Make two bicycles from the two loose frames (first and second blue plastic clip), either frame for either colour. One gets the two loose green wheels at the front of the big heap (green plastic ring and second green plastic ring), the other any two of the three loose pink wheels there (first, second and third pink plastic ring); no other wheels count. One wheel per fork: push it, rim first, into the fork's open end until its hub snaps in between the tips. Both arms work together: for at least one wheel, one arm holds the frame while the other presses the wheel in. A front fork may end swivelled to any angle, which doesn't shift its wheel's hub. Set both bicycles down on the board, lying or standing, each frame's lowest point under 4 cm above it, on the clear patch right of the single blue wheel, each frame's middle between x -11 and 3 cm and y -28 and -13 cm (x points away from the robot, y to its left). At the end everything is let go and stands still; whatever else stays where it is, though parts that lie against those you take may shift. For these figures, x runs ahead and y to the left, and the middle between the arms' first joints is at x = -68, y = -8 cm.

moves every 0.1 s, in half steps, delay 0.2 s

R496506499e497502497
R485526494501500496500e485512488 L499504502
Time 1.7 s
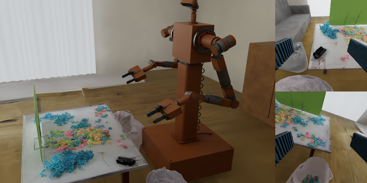C519 R470664788413535466456473586088e599648858 L518664598413536466465504594088e654659648

R471550487503500491500e469522476 L499506502
R457566478506498489500e451532465 L499504502
R446582467507496488500e437536456
R437594456508492484500e424540446
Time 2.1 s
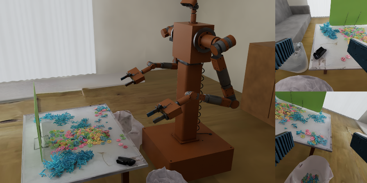C519 R465673786415540466453472584088e592652854 L518663598413536466465504594088e654659648

R431598438509490482500e408538438
R428596424508486479500e395534432
R430588412509482480500e390526428
R429582399509478480500e380518420
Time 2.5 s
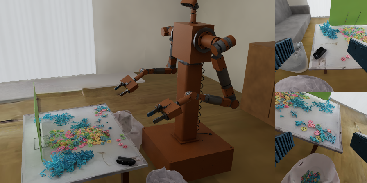C519 R452695774425554463442473577088e574658842 L518664598413536466465504594088e654659648

R430570389509474482500e375506418
R434552384508472484500e373494417
R442536380508470484500e375482418
R447518384507468486500e378470421
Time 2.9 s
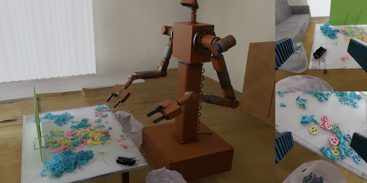C519 R438712753441567456426476562088e549660827 L518664598413536466465504594088e654659648

R453504391507468488500e385462425
R460494400506470489500e394454429
R467484411505470491500e406450436
R472478426505474493500e419450442
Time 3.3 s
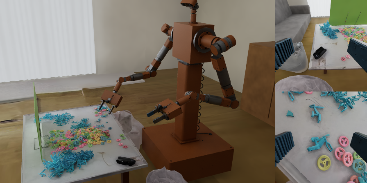C519 R429715731460576448411481541088e526654812 L518664598413536466465504594088e654659648

R478474439504478495500e434452452
R485476450503482497500e448458462
R488480464501488498500e464468472
R495488479501492498500e479480482
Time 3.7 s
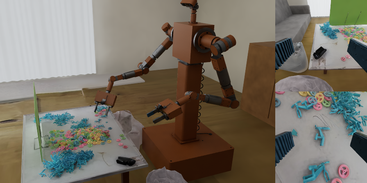C519 R424711719472579446405483524088e512645802 L518664598413536466465504594088e654659648

R498494489e491490490
R501498492
R502498494
R501498496
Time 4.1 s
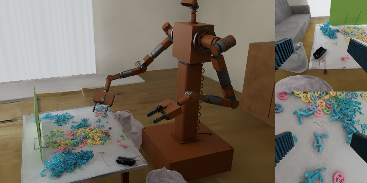C519 R423710717474580445404483521088e508642800 L518664598413536466465504594088e654659648

R502500494
R501500496
hold
hold
hold
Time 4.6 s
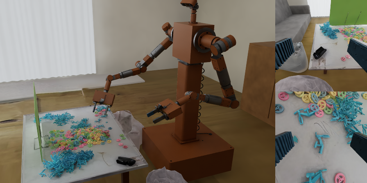C519 R424710716475580445404484521088e508642799 L518664598413536466465504594088e653659648

L492508504501500498500e494502500
L474532512503504492500e474506497
L446562525505508487500e447512493
L422586539507512481500e422516491
L403598554508516477500e400514489
L390602566510522474500e381510486
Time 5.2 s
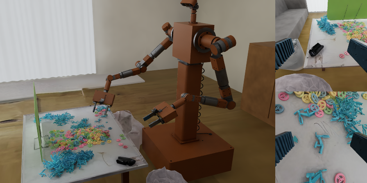C519 R424710716475580445404484521088e508641799 L508677604416546472470503595088e643661647

L385602579509526471500e370502484
L385590587505528470500e361492483
L392578590503530469500e359482482
L402560585503532469500e361470483
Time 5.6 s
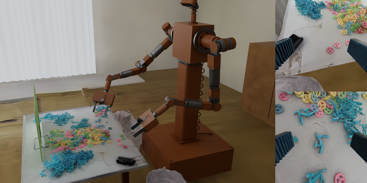C519 R424710716475580445404484521088e508641799 L486701620425566490489502599088e618661644

L418546578500530470500e369462486
L432530569499528474500e381456486
L450518556498526476500e398456488
L462508539497522480500e417458493
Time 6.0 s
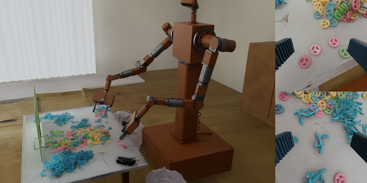C519 R424710716475580445404484521088e508641799 L469714638442581506512501599088e592655641

L473500526499516487500e440466495
L484498513498508493500e467480496
L494498504e488492498
hold
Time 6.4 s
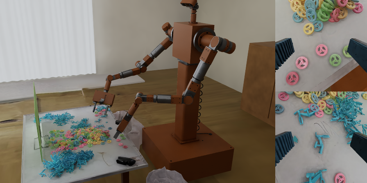C519 R424710716475580445404484521088e508641799 L463715643452587512523500597088e578649640

hold
hold
hold
R500512500500502500460 L500502500500500500460
R497522501500502500460 L500504500500500500460
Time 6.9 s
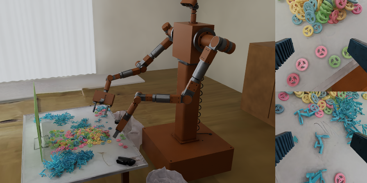C519 R424710716475580445404484521088e508641799 L463714644452587511524500597088e577648639

R498524499498500499460 L500506500500500500460
R498522499499502497464 L500504500500500500471
R498518499501502498476 L503506499500500500483
R500516500500500500489 L503510499500500500494
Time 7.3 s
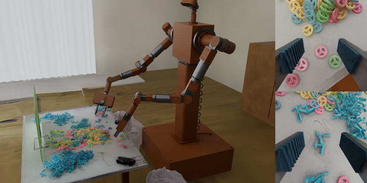C519 R423715716475580445404485522041e508641798 L463715644453587511524500597043e577648639

R500516500 L503510499
R499514502 L503508499
R498512499 L501508498
R498508499 L500506500
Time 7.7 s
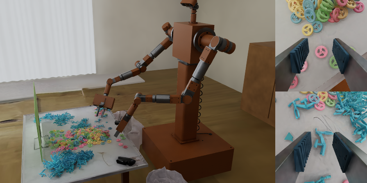C519 R423718716475580445404485522031e507640797 L463716644452587511524500597038e577648639

R500504500 L502508501
R500504500 L502510501
R500504500 L503510499
R500504500 L501508498
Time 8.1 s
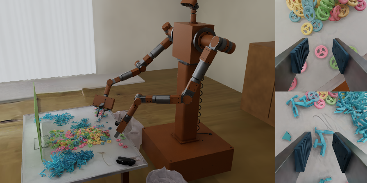C519 R423719716475580445404485522031e507640796 L463718644452587511524500597038e577648639

R500504500 L500508500
L503508499
L502508501
L500508500
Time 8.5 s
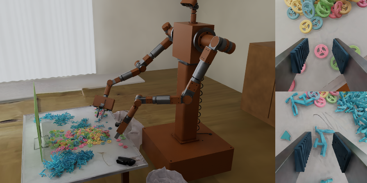C519 R423720716475580445404485522031e507640796 L464719644452587511524500597038e577648639

L501508498
L501510498
L500508500
L502508501
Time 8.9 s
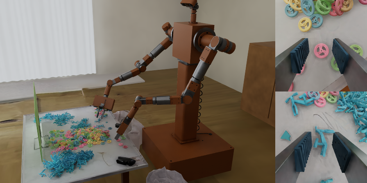C519 R423720716475580445404485522031e507640796 L464722643452587511524500597038e577648639

L502508501
L500504500
hold
hold
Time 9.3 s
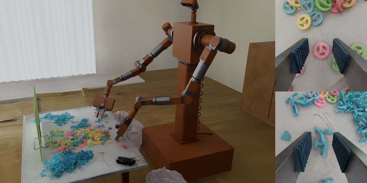C519 R423720716475580445404485522031e507640796 L464723643452587511524500597038e577648639

hold
R500504500 L499504502
R500508500 L499506502
R499510497 L498506499
R499508497 L499506502
R501504498
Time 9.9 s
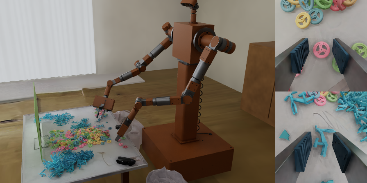C519 R423721716475580445404485522031e507639796 L464724643453587511524500597038e577648640

R500506500 L497504501
R500508500 L497506501
R501508498 L499506502
R499508497 L499506502
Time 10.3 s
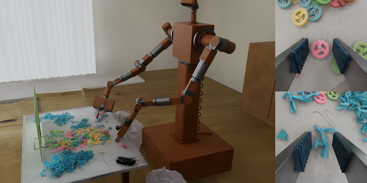C519 R423723716475580445404485522031e506638795 L465726644453587511524500597038e577648640

R499506497 L500504500
hold
hold
hold
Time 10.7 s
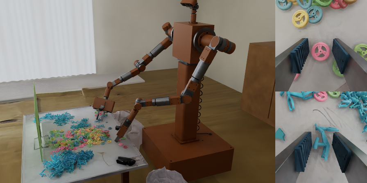C519 R423724716475580445404485522031e505638794 L464726644453587511524500597038e577648640

hold
R500500500500502500469 L500500500500500500462
R500500500500502500469 L500500500500500500462
R500500500500500500476 L500500500500500500472
R500500500500500500476 L500500500500500500472
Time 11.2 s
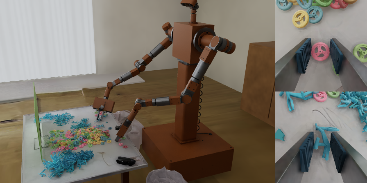C519 R422724716474579445404485523024e505638793 L464726644452587511524500597029e577648640

R500500500500500500476 L500500500500500500472
R500488500 L500488500
R500474500 L500476500
R500472500 L498472499
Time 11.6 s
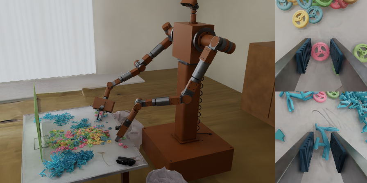C519 R423723715475579445404485523024e506638794 L464725644453587511524500597029e577648640

R499474502 L500472500
R499474502 L500472500
R499472502 L500472500
R500478500 L500478500
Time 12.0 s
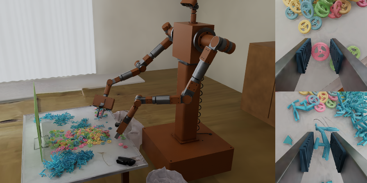C519 R423717715475579444404485523024e507640796 L463719644452587512524500597029e577648640

R500490500 L500490500
hold
hold
hold
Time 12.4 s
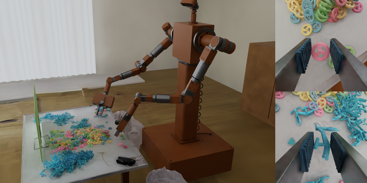C519 R423714715474579444404485523024e507640797 L463716644452587512524500597029e577648640

R506500496497502497490e503502499
R520496475487510489490e510506495
R539490453475520476490e521512491
R557484433464526463490e531518486
R568474421455534454490e540522483
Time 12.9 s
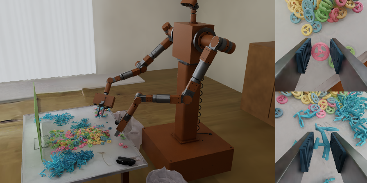C519 R427713711477576439405496531024e510642796 L463716644452587512524500597029e577648640

R574464414448540445490e552526481
R574456416443542434490e557526478
R568446425440544427490e560526475
R559440439438544420490e566526477
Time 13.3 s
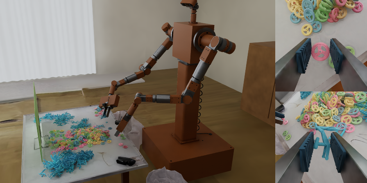C519 R441705693484556419427549548024e520647792 L463716644452587512524500597029e577648640

R549440454437544417490e568522476
R534440472438542415490e570520477
R523448489439538418490e565516479
R511458504443534424490e560512482
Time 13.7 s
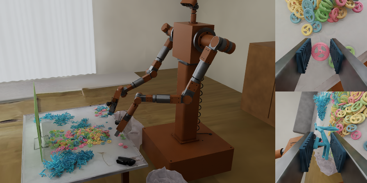C519 R451691682478524405489596527024e533651788 L463716644452587512524500597029e577648640

R505470517447528429490e556508482
R500478523454524440490e549506484
R497486525462520452490e543504488
R499492521471516464490e532504493
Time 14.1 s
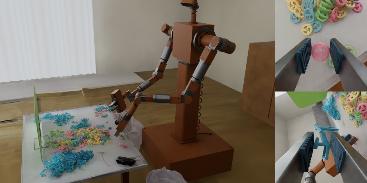C519 R452683685463501407542589484024e545653784 L463716644452587512524500597029e577648640

R499496515482510479490e518502496
R500502504495502492490e507500498
hold
hold
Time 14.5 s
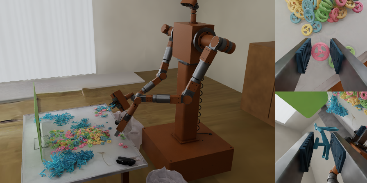C519 R451682688456495411555577468024e550654783 L463716644452587512524500597029e577648640

hold
hold
L497492509507496498490e496496500
L492468540526486493490e482490508
L485432580547474488490e468480518
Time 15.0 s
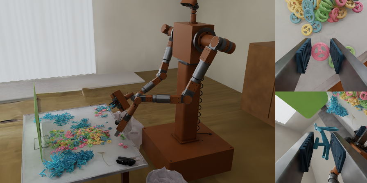C519 R451682688456495411555577468024e550654783 L464716645453587513523498597029e576647640

L479394614562470482490e458472527
L483368632568472476490e450466531
L488350636568478476490e451462533
L497350623562486476490e457466531
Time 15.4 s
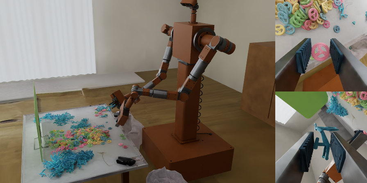C519 R451682688456495411555577468024e550654783 L463701664460584537502461592029e571644644

L505372596548494479490e465470525
L503416556528498489490e479480516
L501468522510500497490e492492505
L499494504
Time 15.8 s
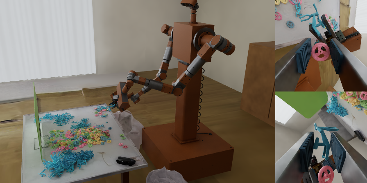C519 R451682688456495411555577468024e550654783 L462670688467568566485428567029e563637649

hold
hold
hold
hold
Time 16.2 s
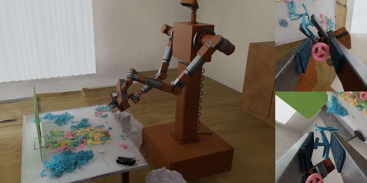C519 R451682688456495411555577468024e550654783 L462670688468567567485427567029e562637650

L499506502
L496512505
L496514505
L496512505
L497508503
L497506503
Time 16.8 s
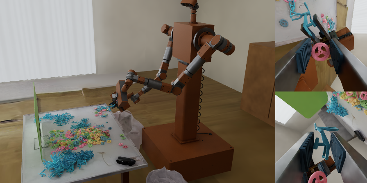C519 R451682688456495411555577468024e550654783 L461672689468567567485427567029e562637650

L497508503
L499508504
L499508504
L497508503
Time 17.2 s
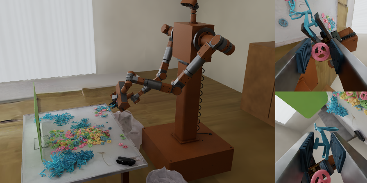C519 R451682688456495411555577468024e550654783 L461674689468568567485427567029e562636650

L497508503
L497506503
L498506499
L498504495
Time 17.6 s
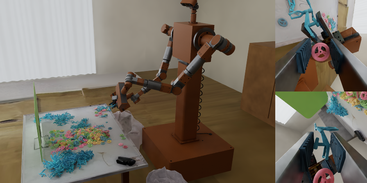C519 R451682688456495411555577468024e550654783 L461676690468568567484427567029e561636650

L498504495
L495504496
L495504496
L496502499
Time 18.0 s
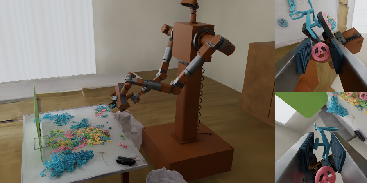C519 R451682688456495411555577468024e550654783 L460677690468568567485427567029e561636650

hold
hold
hold
L497498501
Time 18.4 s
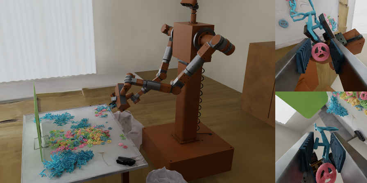C519 R451682688456495411555577468024e550654783 L460678690468568567485427567029e560635650

L495496502
L492494504
L492496504
L494496504
hold
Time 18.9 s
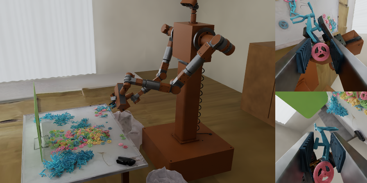C519 R451682688456495411555577468024e550654783 L459677690468568566485427567029e560635650

hold
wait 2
L498504495
L497508490
L498506495
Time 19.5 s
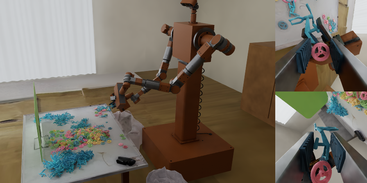C519 R451682689455495411555577468024e550654783 L458677690468568567485427567029e559634650

L495504496
L493506495
L493506495
L495504496
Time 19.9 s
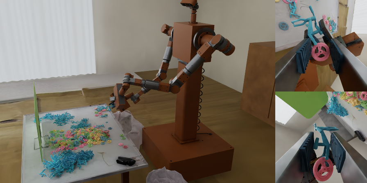C519 R451682689455495411555577468024e550654783 L457678689468568567485427567029e558633649

L494504498
L494504498
L495504496
L493506495
